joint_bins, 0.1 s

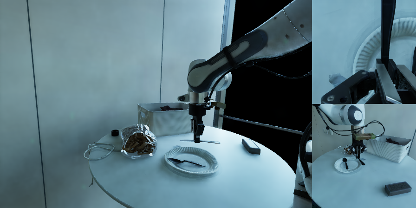R joints 11 -20 -24 -141 -12 120 -57, 408 -112 79, -5 -2 -100, -78 63 3, 14. Camera 23 467 343, 75 -64 -16, -65 -76 4

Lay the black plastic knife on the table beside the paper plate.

126 134 127 134 130 127 137 1
